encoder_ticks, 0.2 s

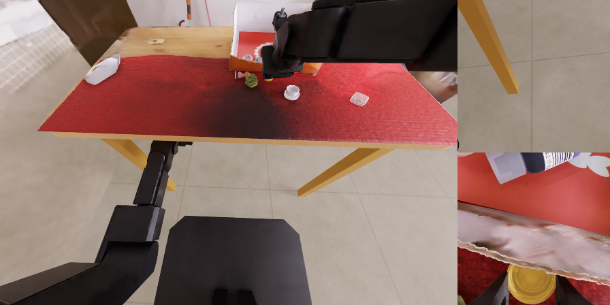R joints -91 26 100 -100 -108 -62 35, 658 -89 18, 56 10 -82, 17 -98 0, 29. L joints 7 -8 -1 87 0 -1 -33, 618 257 -210, 87 6 -50, -2 -99 -15, 99. Torso joints 200. Base. Camera 219 23 286, 50 2 -86, 4 -100 0
1010,2349,3183,910,821,1344,2447,29,2124,1956,2037,3035,2045,2037,1669,99,200,0,0,2048

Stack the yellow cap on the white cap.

1010,2349,3182,910,821,1339,2447,18,2124,1956,2037,3035,2045,2037,1669,99,200,0,0,2048
